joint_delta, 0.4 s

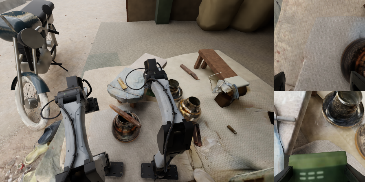R joints 12 92 97 -59 17 22, 408 -116 279, 61 -17 -77, -27 -96 0, 57. L joints 23 68 83 -80 -2 -1, 220 247 266, 37 20 -91, 40 -91 -3, 79. Camera -120 -28 802, 67 3 -74, 5 -100 1

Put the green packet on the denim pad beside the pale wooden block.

R542577611492463434495 L500500500500500500501
